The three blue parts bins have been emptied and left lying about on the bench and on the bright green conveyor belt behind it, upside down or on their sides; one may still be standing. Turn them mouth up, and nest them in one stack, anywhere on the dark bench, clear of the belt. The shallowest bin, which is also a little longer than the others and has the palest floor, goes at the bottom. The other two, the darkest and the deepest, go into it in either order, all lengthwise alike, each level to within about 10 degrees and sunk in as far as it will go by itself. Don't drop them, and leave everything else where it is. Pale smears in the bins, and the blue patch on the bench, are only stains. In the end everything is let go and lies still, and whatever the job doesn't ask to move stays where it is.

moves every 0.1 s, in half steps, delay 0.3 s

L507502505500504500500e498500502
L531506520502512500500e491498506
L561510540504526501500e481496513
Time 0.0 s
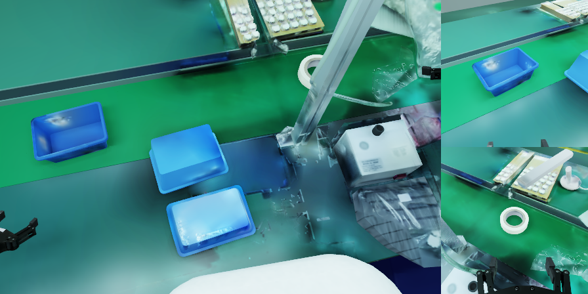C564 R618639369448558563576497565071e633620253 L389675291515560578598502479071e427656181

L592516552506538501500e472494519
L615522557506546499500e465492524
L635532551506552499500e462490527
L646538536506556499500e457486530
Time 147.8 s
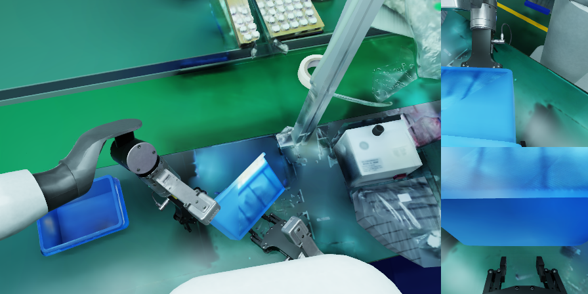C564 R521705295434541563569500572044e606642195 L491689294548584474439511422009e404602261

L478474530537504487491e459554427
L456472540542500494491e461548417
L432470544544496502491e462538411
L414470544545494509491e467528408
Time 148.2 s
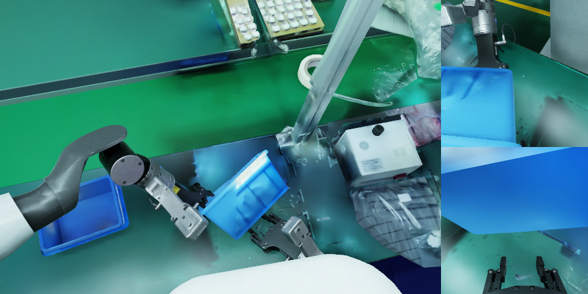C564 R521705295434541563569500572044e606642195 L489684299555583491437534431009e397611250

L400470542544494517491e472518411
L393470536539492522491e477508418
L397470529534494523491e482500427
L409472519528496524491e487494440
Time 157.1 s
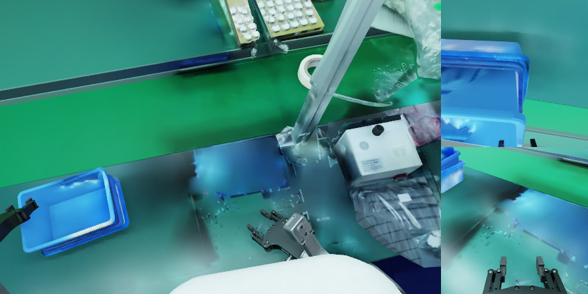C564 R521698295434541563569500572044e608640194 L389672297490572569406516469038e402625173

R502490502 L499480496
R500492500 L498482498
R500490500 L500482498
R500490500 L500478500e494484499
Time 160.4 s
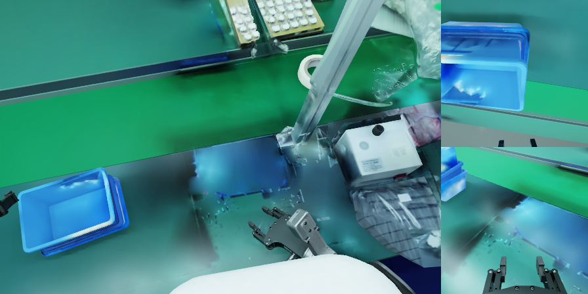C564 R522691295434541563569500572044e609637192 L389655296489572569406516469039e399618172

done
